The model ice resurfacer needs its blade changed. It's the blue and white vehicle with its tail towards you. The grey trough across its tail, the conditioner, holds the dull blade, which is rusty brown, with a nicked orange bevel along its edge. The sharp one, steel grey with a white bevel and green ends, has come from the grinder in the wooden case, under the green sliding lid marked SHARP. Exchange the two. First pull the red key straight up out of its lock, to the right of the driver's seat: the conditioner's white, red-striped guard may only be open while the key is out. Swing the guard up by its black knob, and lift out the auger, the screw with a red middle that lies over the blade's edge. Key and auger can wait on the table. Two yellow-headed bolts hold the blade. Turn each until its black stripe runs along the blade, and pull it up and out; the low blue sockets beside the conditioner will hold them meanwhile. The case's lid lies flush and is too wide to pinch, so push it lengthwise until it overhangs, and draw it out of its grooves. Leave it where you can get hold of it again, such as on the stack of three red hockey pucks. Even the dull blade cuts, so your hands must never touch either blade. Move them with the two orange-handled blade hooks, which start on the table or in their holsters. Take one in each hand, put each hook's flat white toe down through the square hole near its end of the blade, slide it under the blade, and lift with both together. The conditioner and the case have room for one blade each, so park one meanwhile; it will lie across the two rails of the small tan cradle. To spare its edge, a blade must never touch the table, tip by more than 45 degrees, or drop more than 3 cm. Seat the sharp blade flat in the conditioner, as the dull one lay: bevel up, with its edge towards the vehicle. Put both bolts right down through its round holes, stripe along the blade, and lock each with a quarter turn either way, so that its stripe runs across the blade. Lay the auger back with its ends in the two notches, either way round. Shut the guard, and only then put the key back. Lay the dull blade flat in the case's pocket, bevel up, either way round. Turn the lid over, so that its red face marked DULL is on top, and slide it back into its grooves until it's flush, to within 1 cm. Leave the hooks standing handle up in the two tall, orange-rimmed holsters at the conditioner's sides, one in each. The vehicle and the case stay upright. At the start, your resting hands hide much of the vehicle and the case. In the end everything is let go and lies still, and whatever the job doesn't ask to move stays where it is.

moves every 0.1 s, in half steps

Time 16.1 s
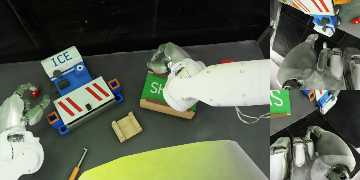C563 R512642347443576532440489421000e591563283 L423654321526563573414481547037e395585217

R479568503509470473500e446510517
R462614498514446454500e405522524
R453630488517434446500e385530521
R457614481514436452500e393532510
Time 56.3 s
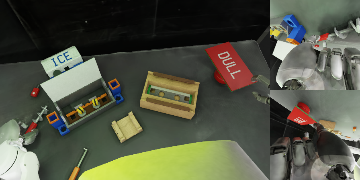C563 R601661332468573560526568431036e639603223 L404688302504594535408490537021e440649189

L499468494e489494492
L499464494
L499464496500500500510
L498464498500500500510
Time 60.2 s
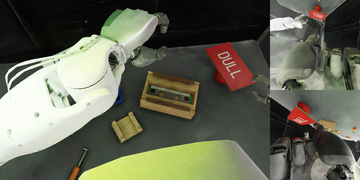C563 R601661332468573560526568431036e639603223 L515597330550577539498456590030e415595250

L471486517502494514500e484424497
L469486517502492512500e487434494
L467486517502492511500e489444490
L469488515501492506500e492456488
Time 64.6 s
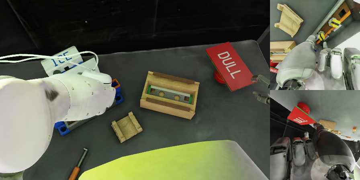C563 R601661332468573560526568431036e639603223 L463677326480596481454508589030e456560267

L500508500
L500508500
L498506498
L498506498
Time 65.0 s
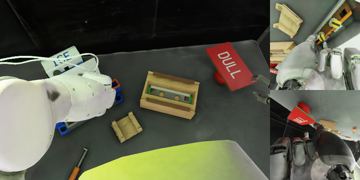C563 R601661332468573560526568431036e639603223 L462678326480596481455508589030e456561267

L500506500
L500508500
L498508500
L498506500
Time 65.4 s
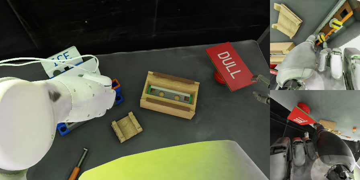C563 R601661332468573560526568431036e639603223 L462680326480596481454508589030e456562268

L500504500
L500506498
L498506498
L498506500
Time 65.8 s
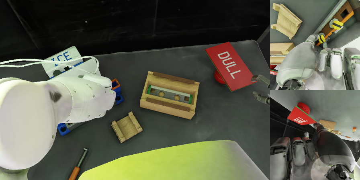C563 R601661332468573560526568431036e639603223 L462681326480596481454508589030e456563268

L500504500
L500502500
L500502500500500500468
L500502500500500500468
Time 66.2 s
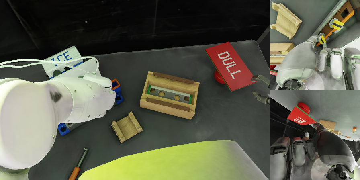C563 R601661332468573560526568431036e639603223 L462681326480596481454508589016e456563268

L500500498500500500487
L498500498500500500487
L498500500500500500487
L500500500
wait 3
L500500500502516500490
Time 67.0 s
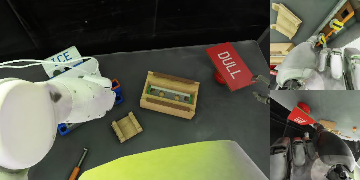C563 R601661332468573560526568431036e639603223 L462681326480596481454508589016e456563268

L500498500502530500490
L498498500502534500490
L498500500500534500490
L500500500500534500490e472500495
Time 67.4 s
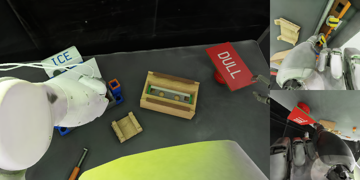C563 R601661332468573560526568431036e639603223 L462681326475596489481507598016e456561267

L500500500500534500490e464502496
L498500500500532500490
L498500500500534500490
L500500500500534500490e476502496
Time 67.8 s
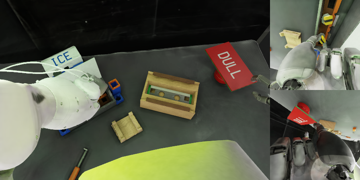C563 R601661332468573560526568431036e639603223 L462681326473596496508507599016e451561266

L500500502500534500490e470504495
L498500500500532500490
L498500500500534500490
L498498500500534500490
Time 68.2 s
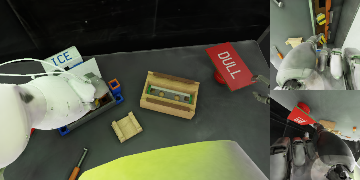C563 R601661332468573560526568431036e639603223 L462681326473596502531507595016e448562266

L498500500500534500490e480506497
L500500502500534500490e478508496
L498500502500532500490
L498500502500534500490
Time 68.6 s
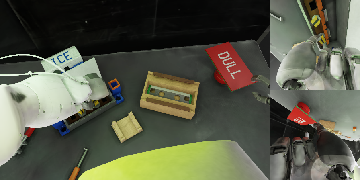C563 R601661332468573560526568431036e639603223 L462681326475596509557507582016e445563266

L498500502500534500490
L498500502502534500490
L500500502502534500490
L500498502500532500490e486512500
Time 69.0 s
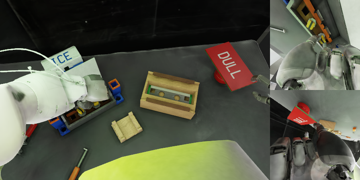C563 R601661332468573560526568431036e639603223 L463681326478596516577507564016e445565266

L498498502500532500490e484514499
L498500502500518500490
hold
hold
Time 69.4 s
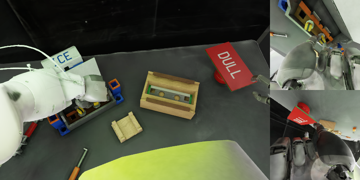C563 R601661332468573560526568431036e639603223 L463681326480596518584507554016e443566266

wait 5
L498500500
L498500500500500498490
L498496500
L498492500
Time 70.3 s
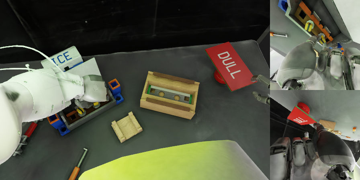C563 R601661332468573560526568431036e639603223 L462681326481597518584506554016e443566266

L498486500
L500480502
L501464506
L500460500
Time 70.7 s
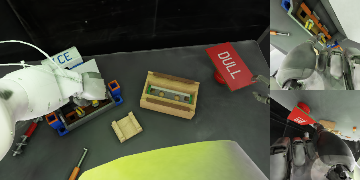C563 R601661332468573560526568431036e639603223 L462675326481596518584506554016e443562264

L500454502
L500452500
L533446508485504506490
L566440515472506511490
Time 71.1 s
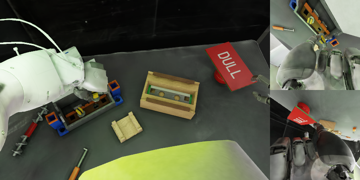C563 R601661332468573560526568431036e639603223 L467664328478597511584513553016e444556263

L547464510483504507490
L512492502e496504501
Le486504498
hold
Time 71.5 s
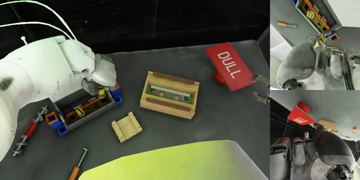C563 R601661332468573560526568431036e639603223 L470661328476597506584517551016e446557264

hold
hold
L510510504500504500490e499512504
L532534514504514503490e499540516
L553558523506520503490e500570524
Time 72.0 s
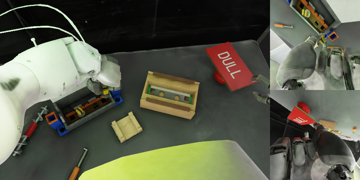C563 R601661332468573560526568431036e639603223 L475666331475596510588518545016e446562265

L558566528506518501490e502586525
L547560524506512501490e503580517
L526542515506506501490e503552509
L509518506e502520502
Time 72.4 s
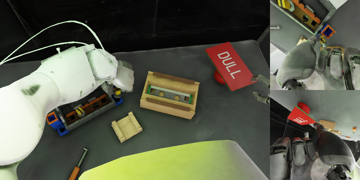C563 R601661332468573560526568431036e639603223 L483676335476596516591517539016e447576269

hold
hold
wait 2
L499504494502502502490
L496508487504504503490
